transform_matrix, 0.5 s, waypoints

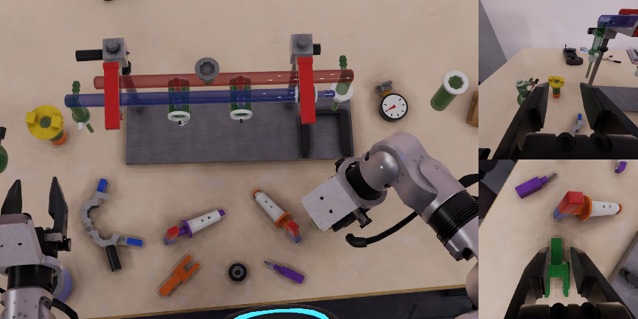R 258 -106 21, -22 41 -89, 86 51 2, 29. L 287 264 160, 99 1 -16, 1 -100 1, 42. Camera 82 29 927, 28 -2 -96, -6 -100 0
right matrix: -0.458 0.862 -0.216 0.258 0.759 0.506 0.410 -0.106 0.463 0.024 -0.886 0.021; gripper: 0.029
left matrix: 0.162 0.014 0.987 0.287 0.009 -1.000 0.012 0.264 0.987 0.007 -0.162 0.160; gripper: 0.042

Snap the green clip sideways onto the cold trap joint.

right matrix: -0.460 0.859 -0.225 0.255 0.762 0.512 0.397 -0.108 0.457 0.011 -0.890 0.016; gripper: 0.030
left matrix: 0.163 0.014 0.986 0.287 0.009 -1.000 0.012 0.264 0.987 0.007 -0.163 0.160
